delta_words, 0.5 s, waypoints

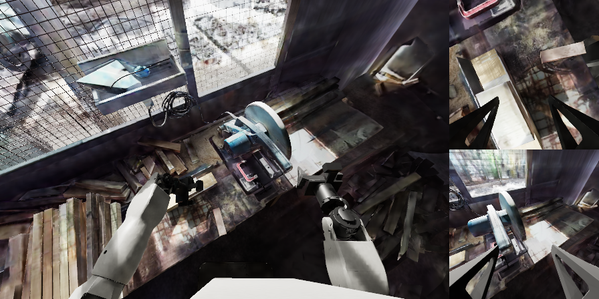R 305 589 292, 0 35 94, 100 1 0, 89. L -158 841 289, 43 90 7, 8 4 -100, 84. Base. Camera 949, -1 84 54, 100 1 0

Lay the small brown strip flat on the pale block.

L right 50 down 10 near 45 tipaway 3 cw 32 tipleft 6 close 3 B500500500
